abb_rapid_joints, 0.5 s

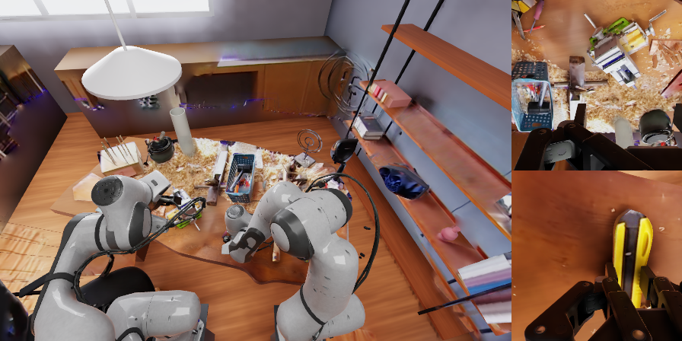R joints 10 18 24 -149 -27 163 59, 332 29 13, 0 0 -100, 2 100 0, 30. L joints 4 -63 6 -162 3 126 5, 343 290 397, 47 0 -88, -1 100 0, 89. Camera -96 -28 1114, 64 -2 -76, 1 -100 3
T_ROB_R: MoveAbsJ [9.5,18.1,24.1,-148.7,-27.1,163.4,58.8], vmax, fine, tool0;
T_ROB_R: g_MoveTo 29.6;
T_ROB_L: MoveAbsJ [3.6,-63.5,6.4,-161.7,2.6,125.8,5.3], vmax, fine, tool0;
T_ROB_L: g_MoveTo 88.8;

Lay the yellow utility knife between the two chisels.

T_ROB_R: MoveAbsJ [-1.7,3.2,35.8,-154.7,-7.9,156.2,40.9], vmax, fine, tool0;
T_ROB_R: g_MoveTo 0.1;
